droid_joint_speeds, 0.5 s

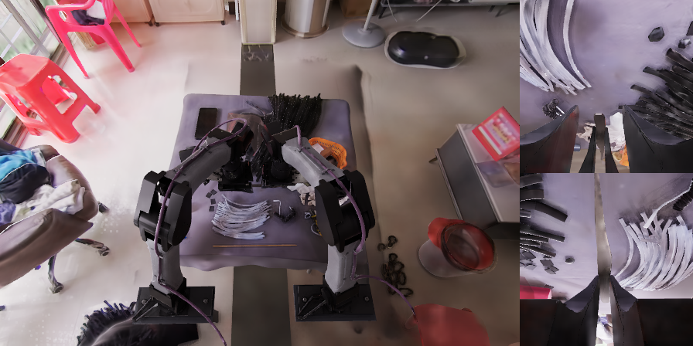R joints 23 111 87 -63 -4 113, 340 -37 85, 2 9 -100, -100 0 -2, 9. L joints -26 114 90 -65 3 -116, 340 19 81, 1 -6 -100, 100 1 1, 41. Camera -86 -23 886, 51 1 -86, -1 -100 -1

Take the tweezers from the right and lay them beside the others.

[0.00, 0.00, 0.00, 0.00, 0.00, 0.00, 1.00, 0.00, 0.00, 0.00, 0.00, 0.00, 0.00, 0.52]
